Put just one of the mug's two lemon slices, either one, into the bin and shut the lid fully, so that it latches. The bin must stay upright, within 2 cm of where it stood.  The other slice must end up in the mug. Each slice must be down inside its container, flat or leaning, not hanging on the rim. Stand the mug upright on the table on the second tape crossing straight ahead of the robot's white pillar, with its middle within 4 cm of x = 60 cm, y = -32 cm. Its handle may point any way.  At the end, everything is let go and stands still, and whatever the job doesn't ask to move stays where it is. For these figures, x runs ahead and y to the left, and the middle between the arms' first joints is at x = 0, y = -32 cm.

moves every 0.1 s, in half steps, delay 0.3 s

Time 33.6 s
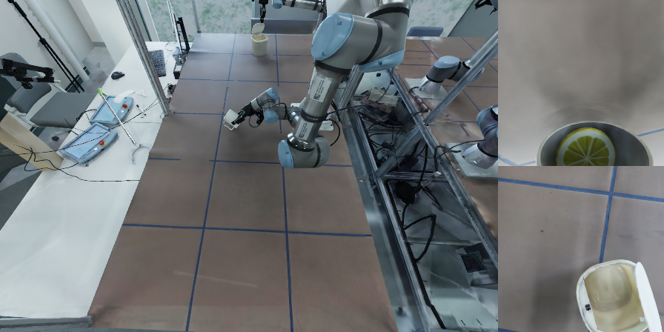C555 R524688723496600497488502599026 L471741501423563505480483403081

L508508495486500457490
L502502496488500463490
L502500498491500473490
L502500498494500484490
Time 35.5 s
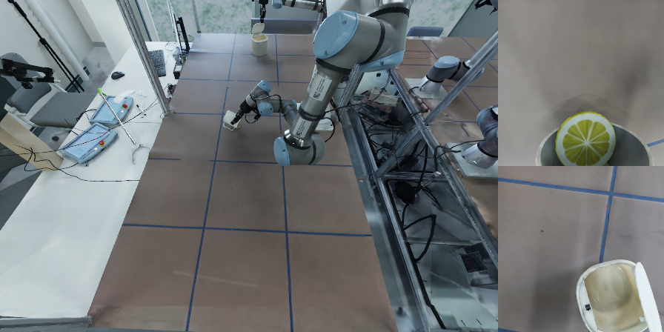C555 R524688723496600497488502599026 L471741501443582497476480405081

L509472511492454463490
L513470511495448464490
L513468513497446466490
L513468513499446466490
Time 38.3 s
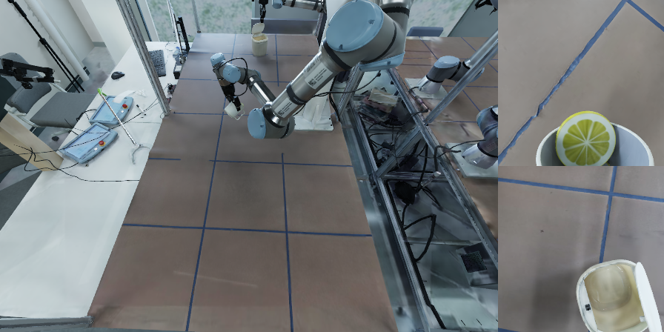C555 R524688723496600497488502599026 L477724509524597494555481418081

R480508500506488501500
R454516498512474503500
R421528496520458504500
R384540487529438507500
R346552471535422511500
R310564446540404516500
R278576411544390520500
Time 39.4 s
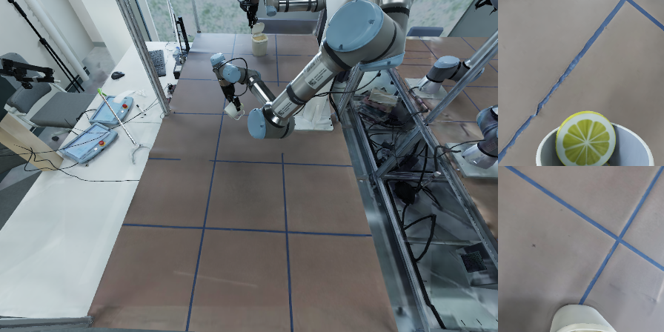C555 R495698717485598515441479578026 L477724509524597494554481418081

R316572299527406530500
R368554340518430524500
R354566277519416532500
R395550323514436525500
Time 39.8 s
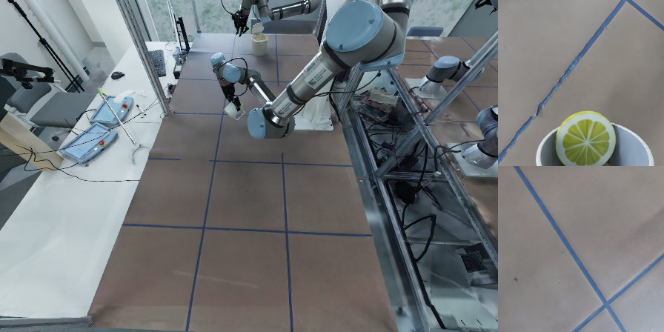C555 R473706700469593519420463547026 L477724509524597494554481418081

R383562250515422533500
R417548301511440527500
R415556225507426535500
R443542282505444528500
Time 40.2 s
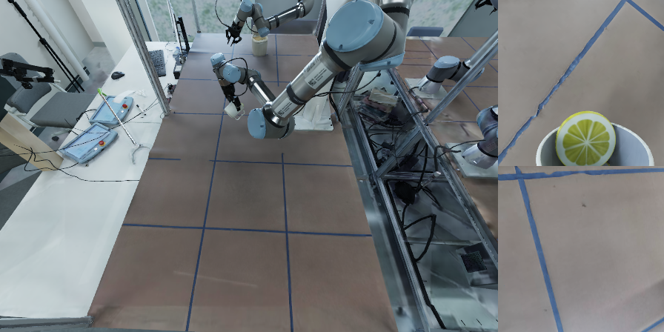C555 R457713676453587513415451518026 L477724509524597494554481418081

R452548205502432538500
R470536270501448530500
R487540198496438541500
R498528267497452530500
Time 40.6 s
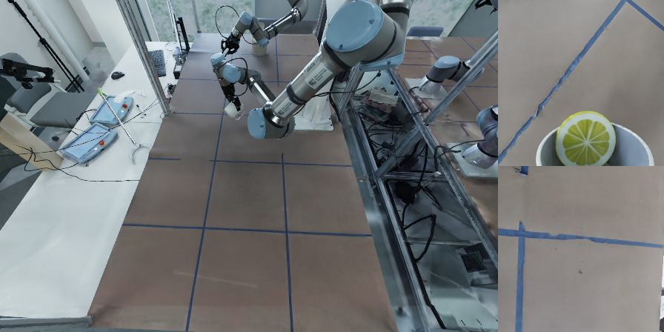C555 R448719647440580501420440493026 L477724509524597494554481418081

R524528202492444539500
R526518270491458529500
R555516215486452538500
R549510282487466527500
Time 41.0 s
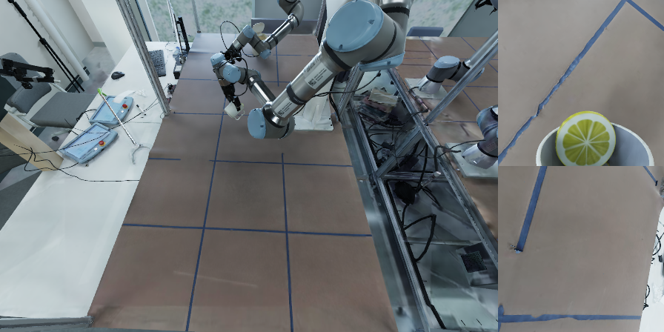C555 R445723619431571487432430477026 L477724509524597494554481418081

R579506237481462534500
R567502301484472526500
R598496264479468530500
R626488245475470533500
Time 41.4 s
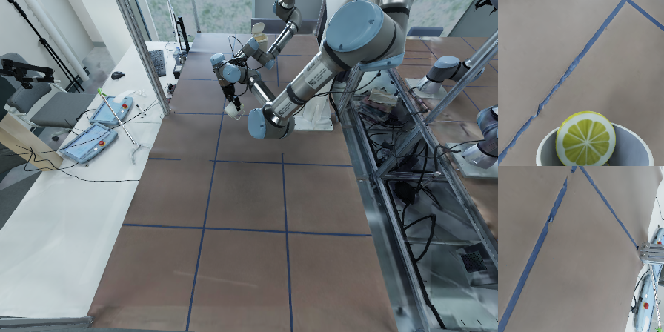C555 R451725585426559468449420469026 L477724509524597494554481418081

R607488295478476526500
R628482289474478527500
R638478302472482525500
R645474311472484523500
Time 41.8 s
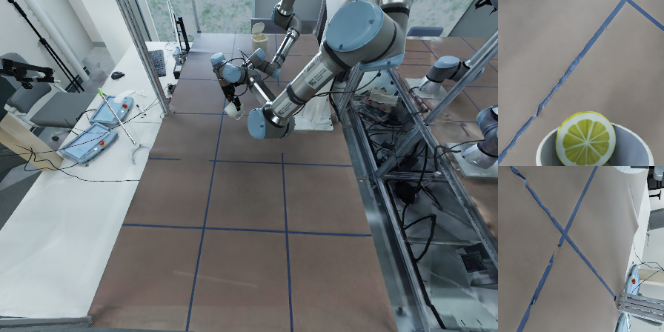C555 R463725556424546454464411471026 L477724509524597494554481418081

R642472330472488521500
R623476364477492516500
R595482402483494510500
R562488438489496507500
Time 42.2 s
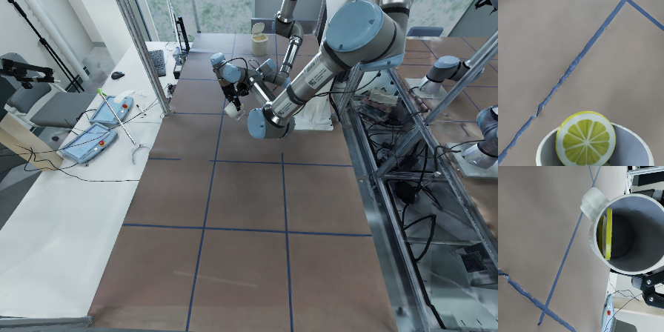C555 R479722533424533444475406479026 L477724509524597494554481418081

R537492466492498503500
R518496482
R509498491
R504500496
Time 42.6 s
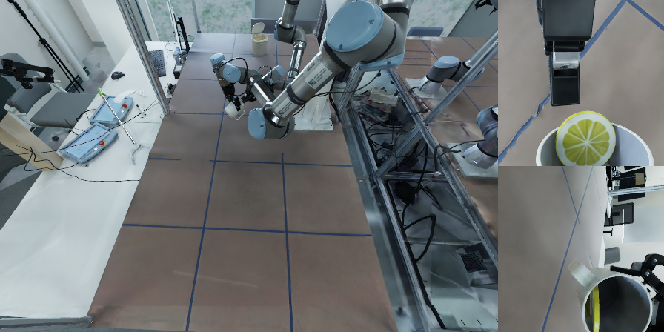C555 R489720522424526440480403485026 L477724509524597494554481418081

hold
hold
hold
hold
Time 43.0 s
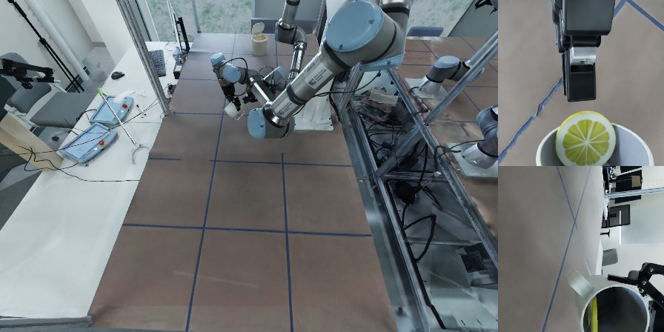C555 R490720521424525439480403486026 L477724509524597494554481418081

R497502492
R494504484
R490504481
R488506479
R484506481
R480506484
R479504486
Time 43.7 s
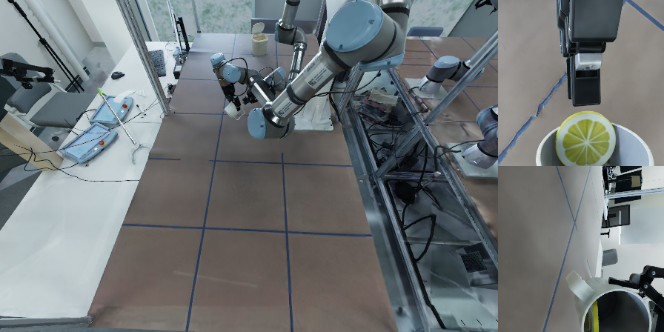C555 R490720519424525439480403486026 L477724509524597494554481418081

R479504486
R483502490500500500474
R485502493500500500474
R490500497500500500474
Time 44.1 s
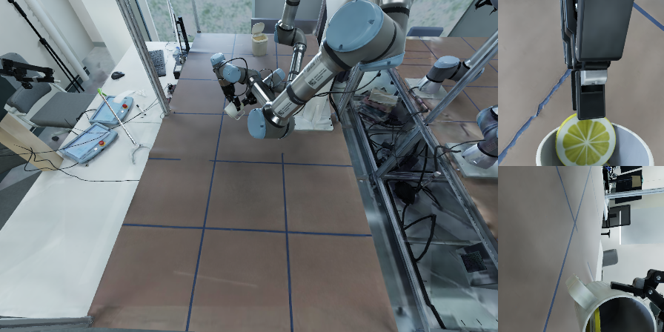C555 R488721517424525439480403486026 L477724509524597494554481418081

R494500499
R494498501500500500487
R496498500500500500495
R496498500500500500495
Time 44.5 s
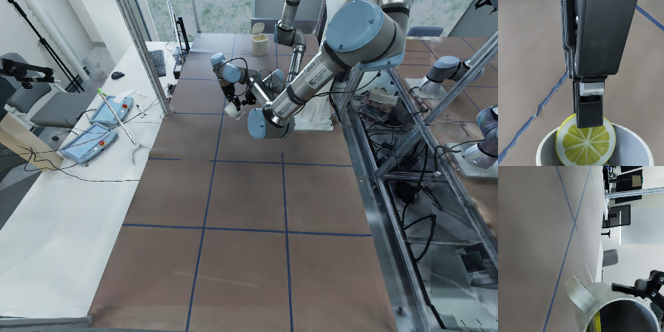C555 R487722516424525439480403486005 L477724509524597494554481418081

R498500500500500500495
hold
hold
hold
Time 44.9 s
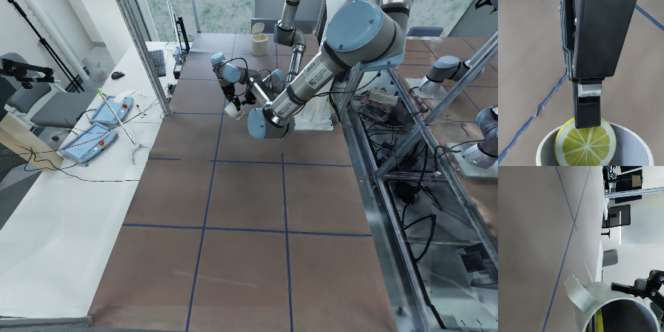C555 R487721516424525439480403486005 L477724509524597494554481418081

hold
R509496507
R517492514
R526488520
R533486525
R537484527
R537484527
R530488521
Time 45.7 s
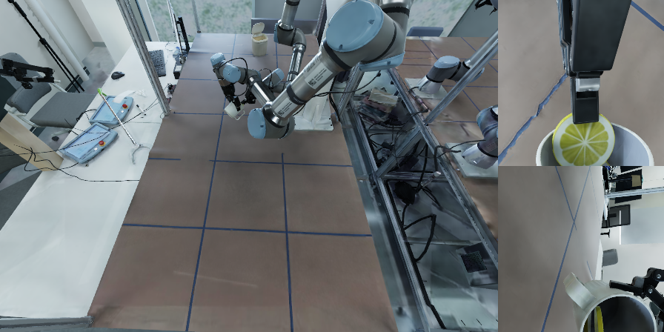C555 R488721517424525439480403486005 L477724509524597494554481418081

R528488521
R524490522
R522490520
R518490522
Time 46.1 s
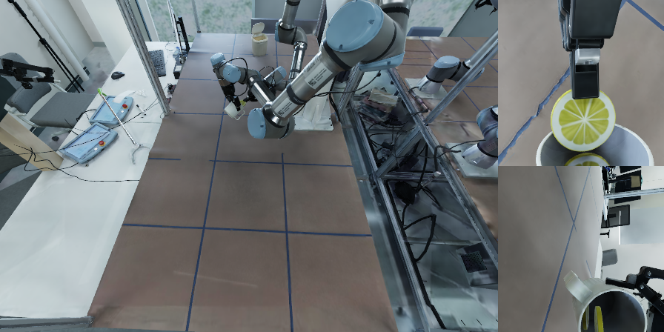C555 R491719520424525439480403486005 L477724509524597494554481418081

R514492523
R510494523
R508494521
R506496522
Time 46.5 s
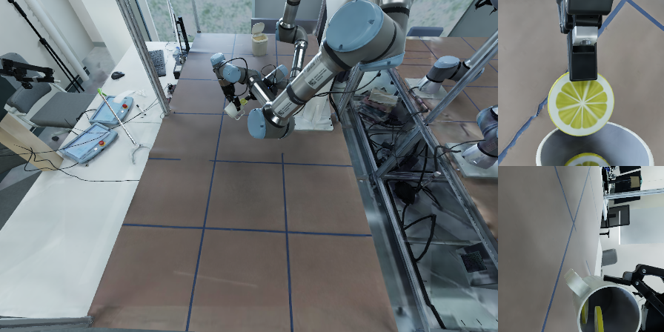C555 R494718523424525439480403486005 L477724509524597494554481418081

R506496520
R504496518
R504496518
R504496516
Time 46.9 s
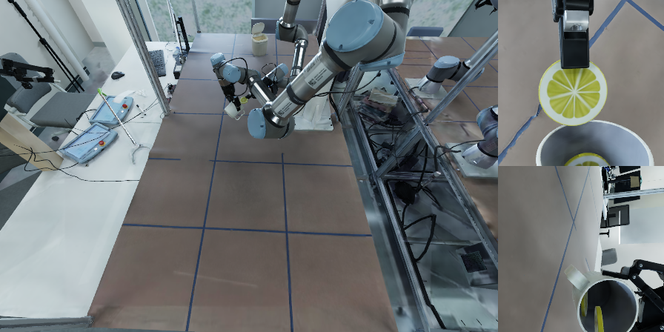C555 R494717525424525439480403486005 L477724509524597494554481418081

R501496514
R501496512
R501496510
R501496510
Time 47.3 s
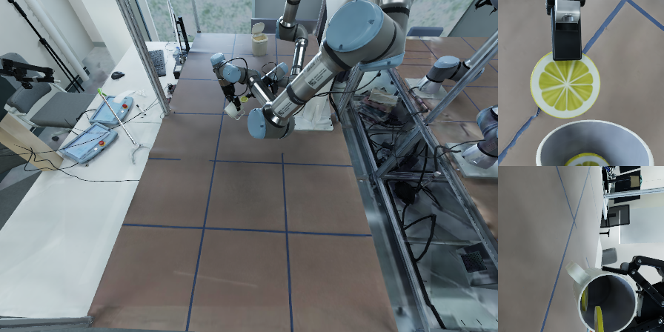C555 R495717527424525440480403486005 L477724509524597494554481418081

R501496510
R501496510
R499496510
R499496510
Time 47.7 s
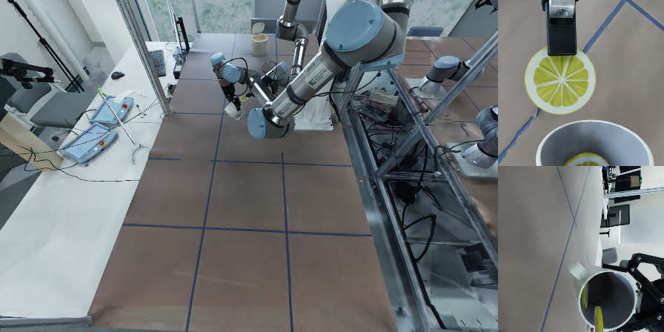C555 R495717529424525440480403486005 L477724509524597494554481418081

R499496510
R501496508
R501496508
R501496508
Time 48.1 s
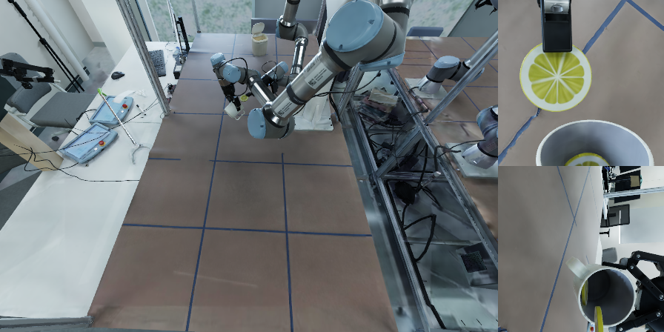C555 R495716529424525440480403486005 L477724509524597494554481418081

R501496510
R501496508
R501498506
R500498504
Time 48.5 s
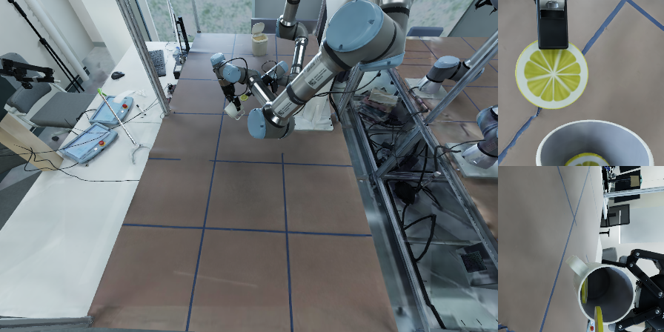C555 R495716530424525440480403486005 L477724509524597494554481418081

hold
hold
hold
hold
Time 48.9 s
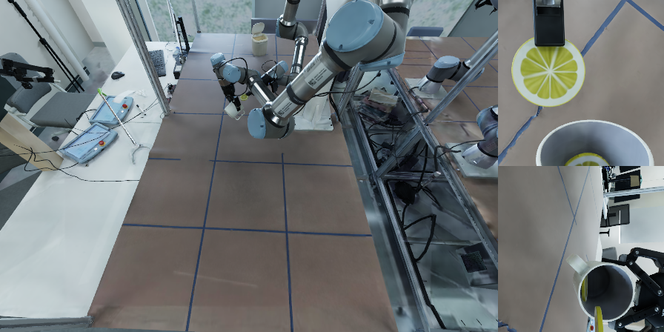C555 R495716531424525439480403486005 L477724509524597494554481418081

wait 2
R493502509504500502495
R475508533512500503495
R447516571526500503495
R414528625543500504495
R383536686558500500495
R362542752574502497495
R388534714560502496495
R385532766569506489495
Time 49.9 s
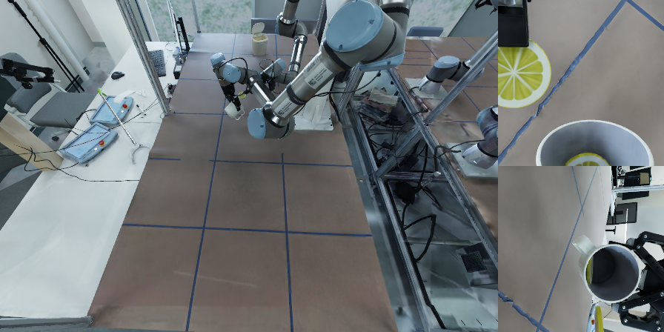C555 R488718541424531443481405474005 L477724509524597494554481418081

R421520703549506491495
R418518771561512484495
R442512713547510485495
R446506793558516478495
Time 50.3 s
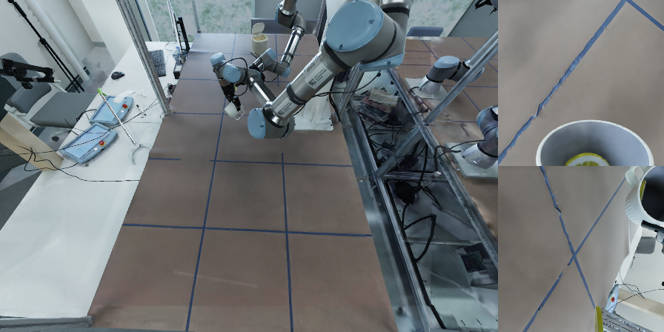C555 R473722570424547454479416449005 L477724509524597494554481418081

R464502729544514482495
R480494809553520471495
R491492742540518476495
R517480818547526465495
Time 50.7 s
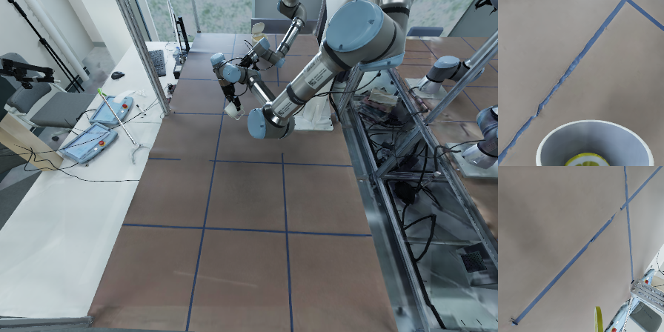C555 R466724595426558468472429436005 L477724509524597494554481418081

R522482747536522472495
R558468814540532460495
R553472740529526469495
R597456794530536459495
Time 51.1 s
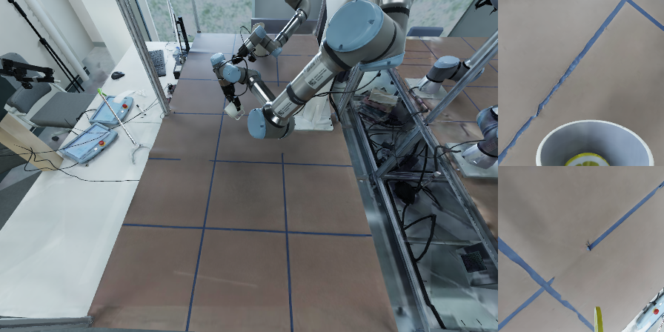C555 R464722633432572489458448425005 L477724509524597494554481418081

R584464721521528468495
R630450761522538458495
R607462695515530468495
R652448722512540461495
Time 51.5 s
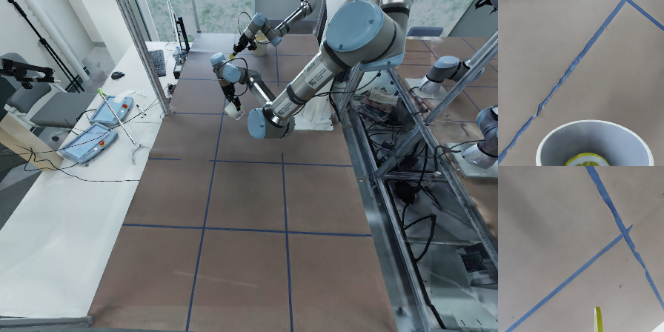C555 R472718665443582507442466426005 L477724509524597494554481418081

R622460663507530469495
R662448679505540463495
R692442674500544460495
R660452635499538468495
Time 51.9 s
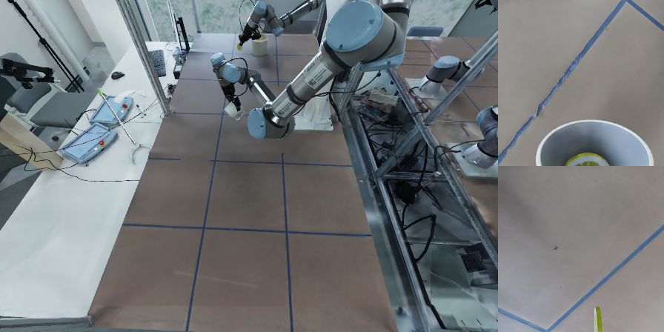C555 R486713691458589520428480434005 L477724509524597494554481418081

R674450622495540468495
R668454598491538471495
R658458579490536475495
R628466558490530481495
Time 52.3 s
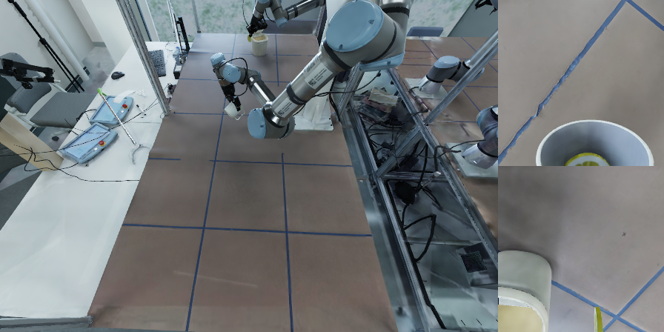C555 R506706710475593525416492446005 L477724509524597494554481418081

R588478536493520487495
R552488519495512492495
R527494509498506496495
R513498505
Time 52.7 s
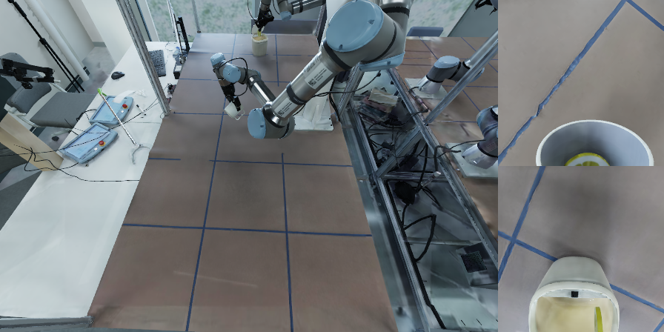C555 R524702720488596524409499459005 L477724509524597494554481418081

R506500501
hold
hold
hold
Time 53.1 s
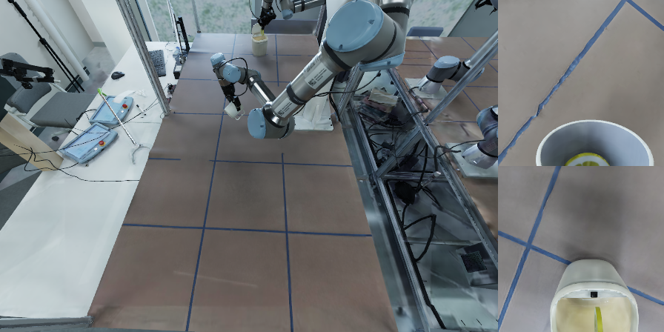C555 R527701721489597524408499461005 L477724509524597494554481418081

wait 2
R496510504 L498502500500516498490
R495520511 L496502502500532498490
R491530515 L492504505500548498490
R490536519500498500495 L491504509502558498490
R488540521 L491506511502564496490
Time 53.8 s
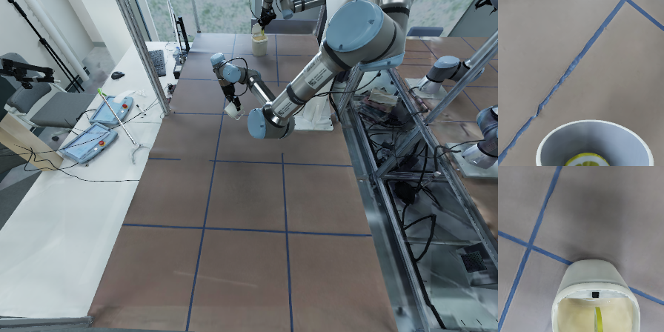C555 R527701721490597524408500461005 L477724509524597493553481417081

R488542521 L491506511502566496490
R488544519 L491506511502568496490
R488546519 L491506511502568496490
R490546517 L491506511500568496490
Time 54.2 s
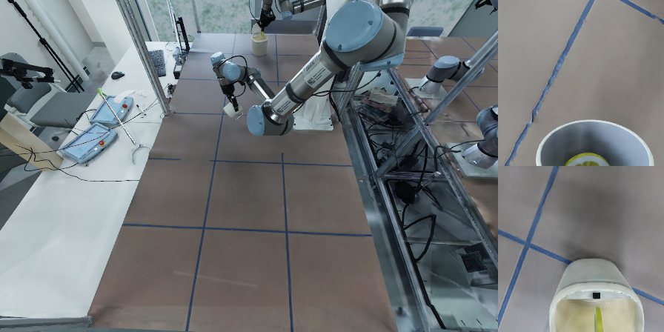C555 R526706723490597523408500461005 L476725509523597488530481407081

R490546517500498500495 L491506511500568496490
R491546515 L491506511500568496490
R491546515 L491506511500568496490
R493548513 L491506511500568496490
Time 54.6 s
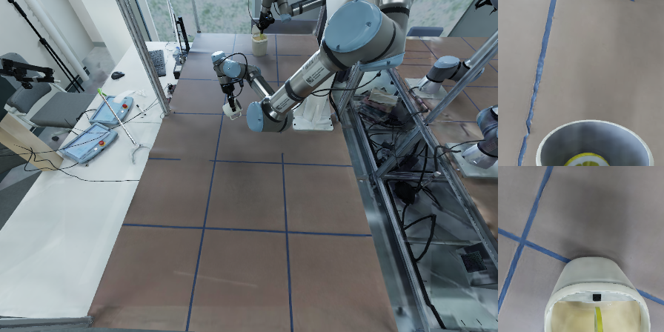C555 R525711725490597523408500461005 L474725510520596482503481402081

R493548513 L491506511499568494490
R493548513 L491506511497568494490
R493548513 L489506511497568494490
R493548513 L489504511498568496490
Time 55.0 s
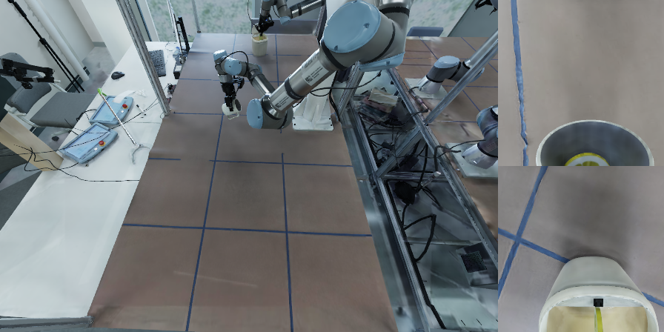C555 R524716727490597523408500460005 L473726511517596478478481404081

R493548513 L489504511498570496490
R493548513 L489504511498570496490
R493548513 L489506511498570496490
R493548513 L489506511498568496490
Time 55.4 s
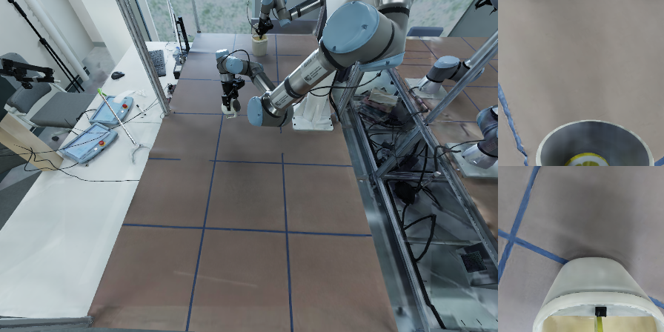C555 R523722728490597523408500460005 L471727512511595472449481416081

R493548513 L489506513498568496490
R493544511 L491506513498568496490
R493540511 L491504513498568498490
R495530509502500500514 L489504515498568498490
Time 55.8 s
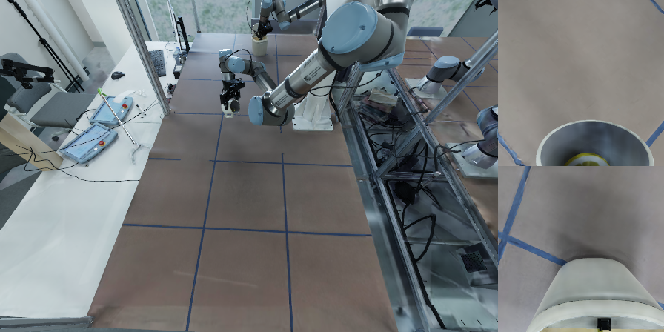C555 R523728730490597523408500460005 L470728513504595469427482434081

R495520507502500500509 L489504513496568498490
R496512504500500500509 L489508509496568498490
R496506502500500500509 L491508509496568498490
R498492498 L491508509496570498490
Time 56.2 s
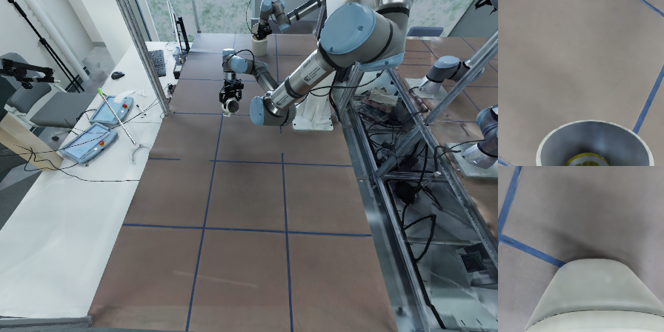C555 R522732731490597524408500460005 L468728514496595468411482457081

R499478494 L491506509496570498490
R501468492 L489508511492568499490
R503458490 L487508511490568499490
R505456489 L483510514480562500490
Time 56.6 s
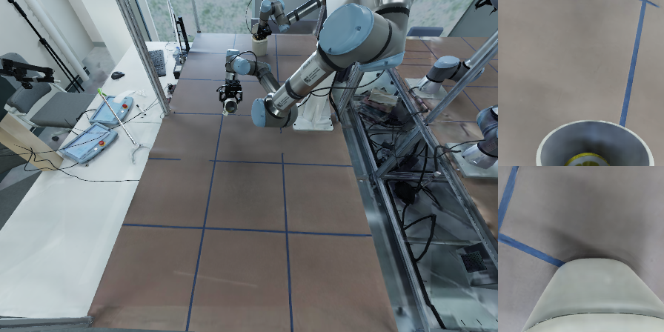C555 R522733731490597524408500460013 L467729515488594469403482485081

R505454489 L481510516472560501490
R507452489 L477512516462554504490
R507452489 L476512520456552504490
R505452489 L474512523455550508490
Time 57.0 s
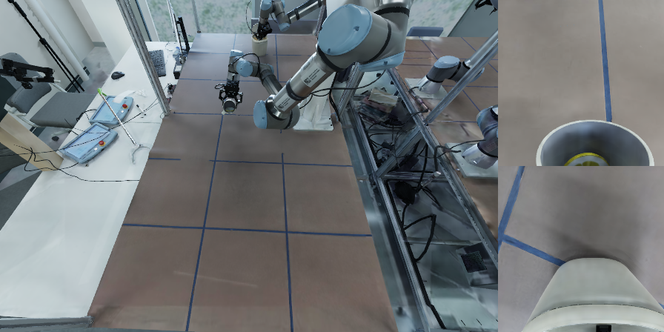C555 R522728729490597524408500460013 L465730516479593468402482512081

R505452491 L474512523453548509490
R505452491 L474510523453548513490
R505450491 L474510523453546515490
R503450494 L474510525454546519490
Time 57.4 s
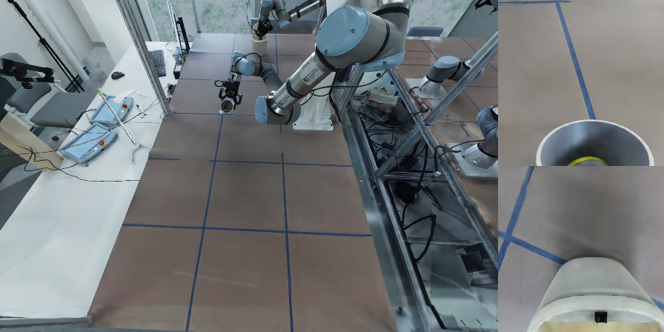C555 R523722728490597524408500460013 L462732518469585458408484536081

R503450494498500500500 L472510525454546521490
R502450496 L472510525456548522490
R502450496496500498500 L472510527456548524490
R502450498496500498496 L472508527458548526490
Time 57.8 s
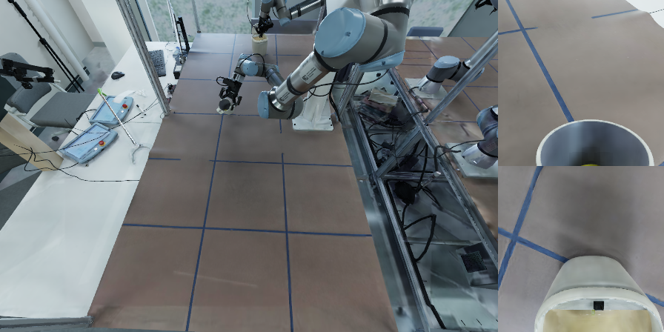C555 R524717727490597524408500460013 L459733520457575450416487553081

R502450498 L473508529459548528490
R500450498496500498494 L475508529461546530490
R500452498 L475508529463546532490
R498462500 L482508522472536525490
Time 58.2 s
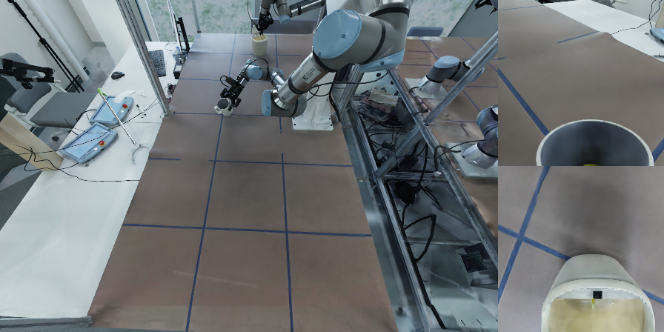C555 R524712727491597522408500460013 L455734523440561448430491571081

R498464500496500498500 L482510518474534525490
R498466500 L483512516476530524490
R498468500 L485510513478528522490
R498468500496500498500 L487510511482526520490
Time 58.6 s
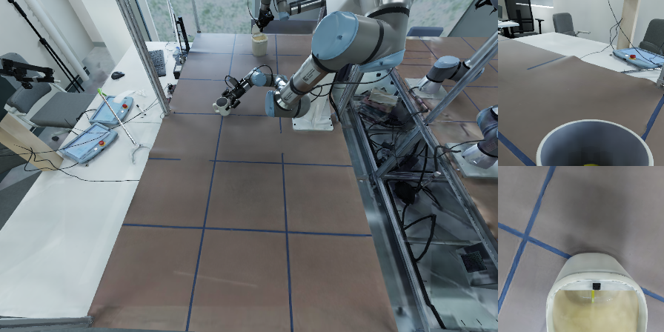C555 R524706727491597521408500460008 L452735526424545453445495583081

R498470500 L491512509486522517490
R498472502 L493512509487518515490
R498474502 L495512507489514511490
R498476502496498500494 L496512504493510509490
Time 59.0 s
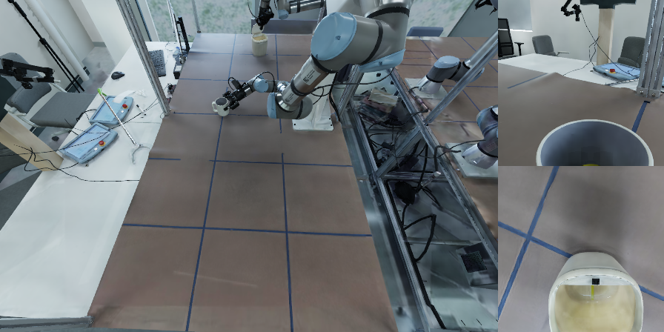C555 R524703727492598520408501460007 L450736528415534459455498589081

R498478500496498500494 L498510502494508505490
R498478500496498500494 L500510500496504502490
R498480500 L500510500
R498482500 L502510500
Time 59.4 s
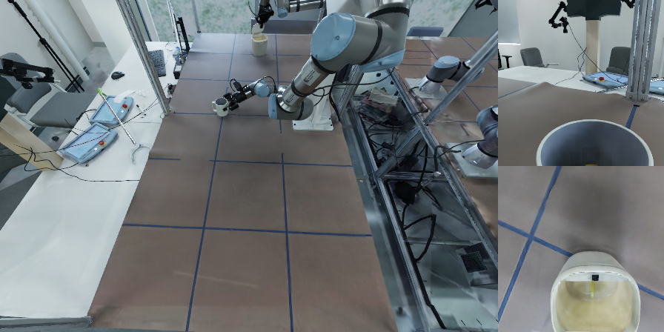C555 R524700727492598518408500460007 L449737529411527463462499592081

R498484500 L502508500
R498486500 L502506504
R498488500 L503502506
R498488500 L503502506
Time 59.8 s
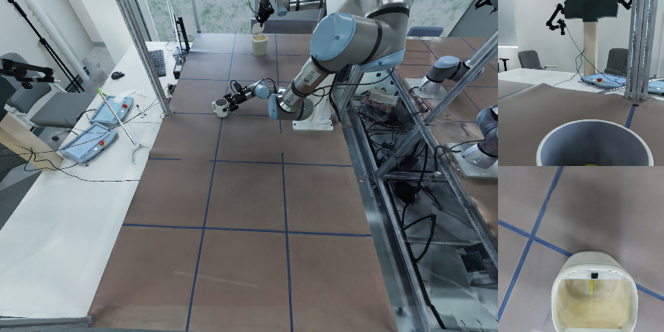C555 R524698727492598517409500459001 L448738528411526464462500593081

R498488500 L502502504
R500488500498500500498 L502502504
R500490500 L500502504
R500490500 L500502504
